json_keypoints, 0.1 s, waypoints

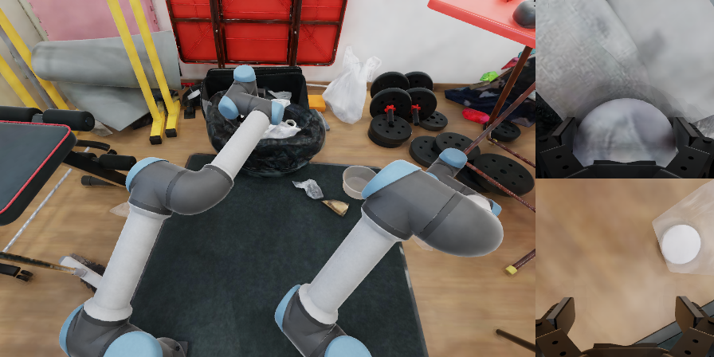R 561 -666 49, 0 0 -100, -80 60 0, 85. L 877 13 191, 18 -9 -98, -21 -98 5, 81. Camera -55 -60 953, 64 1 -77, 2 -100 1
{"right": {"points": [561.3, -665.3, 169.1, 602.9, -696.7, 49.0, 518.6, -634.3, 49.2]}, "left": {"points": [855.6, 24.0, 309.0, 866.1, -35.9, 193.9, 887.5, 62.3, 188.8]}}

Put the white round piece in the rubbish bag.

{"right": {"points": [561.3, -666.7, 168.8, 603.7, -697.0, 48.7, 518.8, -635.5, 49.0]}, "left": {"points": [854.8, 24.4, 295.3, 868.6, -27.8, 179.8, 886.0, 56.0, 175.9]}}
